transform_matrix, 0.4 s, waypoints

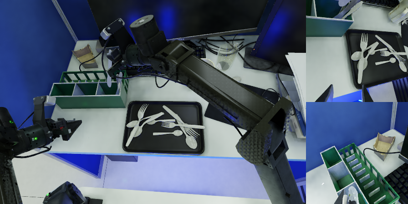R 408 205 276, 33 85 -40, 88 -43 -18, 2. L 212 299 206, 62 -47 -63, -18 -87 47, 30. Camera -2 3 723, 49 11 -87, 7 -99 -9
right matrix: 0.332 0.882 0.334 0.408 0.294 -0.434 0.852 0.205 0.896 -0.185 -0.404 0.276; gripper: 0.002
left matrix: 0.762 -0.175 0.623 0.212 0.183 -0.865 -0.467 0.299 0.621 0.470 -0.628 0.206; gripper: 0.030

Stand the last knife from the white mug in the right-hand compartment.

right matrix: 0.324 0.886 0.331 0.410 0.295 -0.427 0.855 0.206 0.899 -0.180 -0.400 0.220; gripper: 0.000
left matrix: 0.761 -0.176 0.624 0.212 0.181 -0.866 -0.465 0.299 0.622 0.468 -0.628 0.206
